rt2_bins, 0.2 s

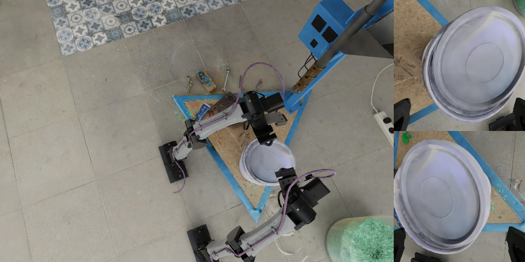R 392 -52 322, 29 39 -88, 3 -92 -40, 90. L 391 146 322, 29 -44 -85, -10 -90 43, 90. Camera 42 10 1262, 10 26 -96, 94 -35 0

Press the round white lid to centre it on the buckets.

0 128 128 128 128 128 129 0 128 128 128 127 129 128 0
